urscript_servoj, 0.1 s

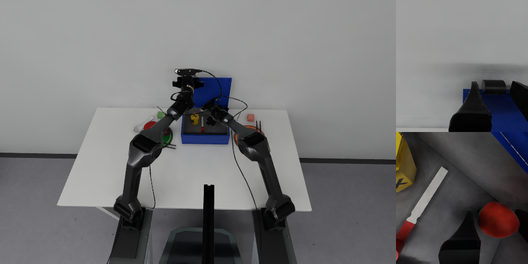R joints 28 139 -113 -27 46 7, 536 -85 45, 52 -8 -85, 50 -78 38, 59. L joints -28 123 -115 69 31 -73, 591 69 299, 96 -2 -27, -2 -100 -1, 50. Camera -194 15 988, 55 1 -83, 1 -100 -1
servoj([0.4887, 2.4226, -1.9748, -0.4775, 0.8060, 0.1245]) # right
rq_move(105) # right
servoj([-0.4966, 2.1521, -1.9985, 1.1985, 0.5479, -1.2805]) # left
rq_move(128) # left

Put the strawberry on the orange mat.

servoj([0.4889, 2.4220, -1.9703, -0.4825, 0.8005, 0.1346]) # right
rq_move(107) # right
servoj([-0.4937, 2.1490, -1.9961, 1.2074, 0.5405, -1.2908]) # left
rq_move(127) # left
